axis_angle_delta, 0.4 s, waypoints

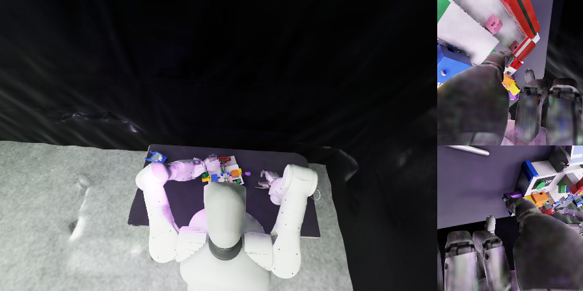R 449 -222 115, 22 39 -89, -92 40 -5, 30, tips -40 -75 199, -36 -111 197, -18 -75 99, 1 -78 91, 19 -87 80. L 530 44 122, 59 -28 -76, 28 -81 52, 31, tips -44 76 197, -42 115 198, -17 75 101, 3 76 93, 21 82 84. Camera -86 36 1324, 53 2 -85, 8 -100 2

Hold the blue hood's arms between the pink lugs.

right position: -1.7 -7.6 -5.0; rotation: -0.87 0.35 0.34 28.0; gripper: 3.3; thumb: 0.0 0.0 0.0; index: 0.0 0.0 0.0
left position: 0.0 0.0 0.0; gripper: 3.3; thumb: 0.0 0.1 0.0; index: 0.0 -0.1 0.0
